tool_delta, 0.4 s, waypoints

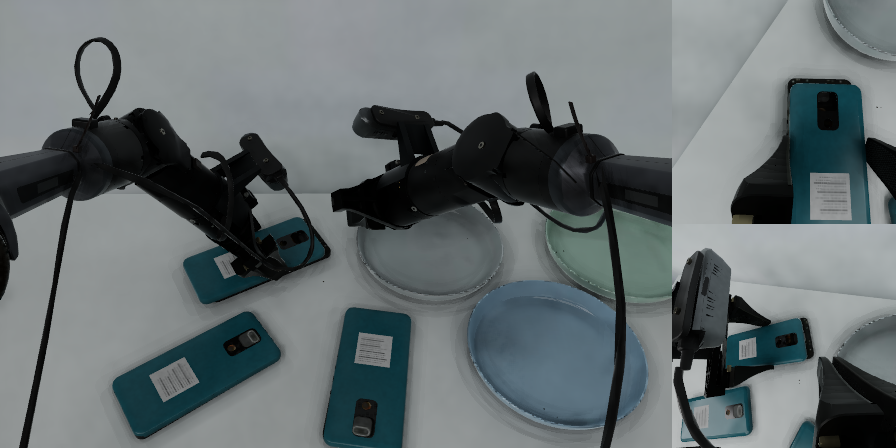R 27 442 481, -50 72 47, 86 35 38, 6. L -89 499 484, 44 87 24, 48 1 -88, 76. Camera 524, 0 69 72, 100 0 0

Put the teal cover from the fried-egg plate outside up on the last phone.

R500500500500500500499 L508497504499500499490
